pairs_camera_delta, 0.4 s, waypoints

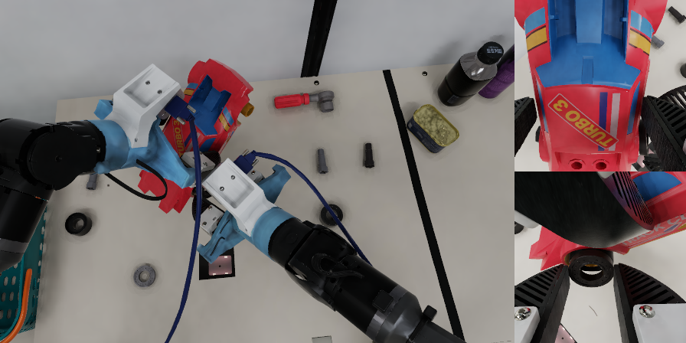R -70 30 570, -58 -28 76, 67 -70 25, 39. L -110 -51 546, 39 -14 91, 76 61 -23, 94. Camera 723, -1 -33 -94

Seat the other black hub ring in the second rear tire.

R: position x=+2 y=+2 z=+8 rotation rx=-0.1 ry=+0.3 rz=-0.2 grip=-13 | L: position x=+3 y=+2 z=-2 rotation rx=-0.1 ry=+0.3 rz=-0.1 grip=-40
